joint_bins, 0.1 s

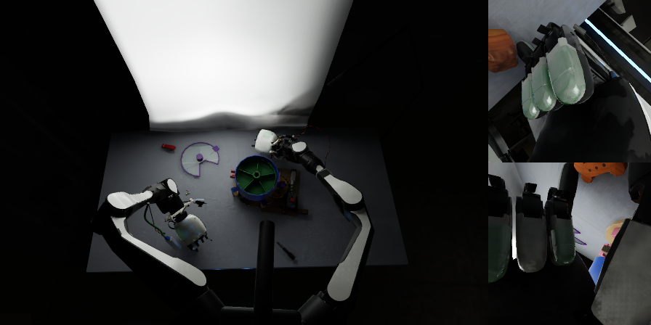R joints -24 -99 115 -94 26 -6, 587 -38 16, -18 10 -98, -49 -87 0, 54, tips 43 109 67, 48 33 77, 19 76 -1, 32 72 -13, 47 73 -29. L joints 55 -54 70 112 -82 39, 199 260 23, -21 21 -95, -72 -70 0, 46, tips 12 -107 68, 18 -38 75, 9 -76 -4, 27 -74 -14, 44 -77 -30. Camera -31 42 1209, 42 2 -91, 5 -100 0

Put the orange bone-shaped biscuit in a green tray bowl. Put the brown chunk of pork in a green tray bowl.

127 127 129 130 129 126 96 128 125 128 128 131 127 128 128 128 128 128 128 128 128 128 127 128 128 128 128 127 112 128 128 128 128 128 128 128 128 128 128 128 128 128 128 128
